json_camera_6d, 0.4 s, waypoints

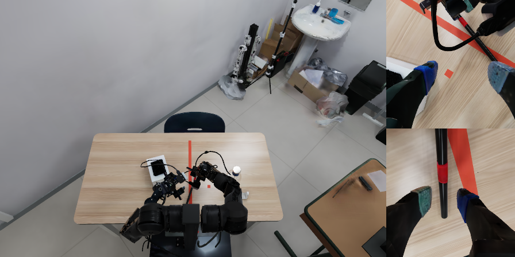R 19 294 1414, -25 40 88, -91 -40 -7, 28. L -73 297 1255, 42 3 91, 56 78 -28, 57. Camera 1374, 3 -56 -83
{"right": {"position": [0.019, 0.294, 1.414], "rotation": [-0.322, 0.824, -0.465, -0.914, -0.399, -0.074], "gripper": 0.028}, "left": {"position": [-0.073, 0.297, 1.255], "rotation": [0.716, -0.623, -0.315, 0.556, 0.782, -0.281], "gripper": 0.057}}

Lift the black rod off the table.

{"right": {"position": [0.015, 0.303, 1.431], "rotation": [-0.323, 0.823, -0.466, -0.914, -0.399, -0.071], "gripper": 0.026}, "left": {"position": [-0.073, 0.297, 1.256], "rotation": [0.716, -0.623, -0.315, 0.556, 0.782, -0.281], "gripper": 0.056}}
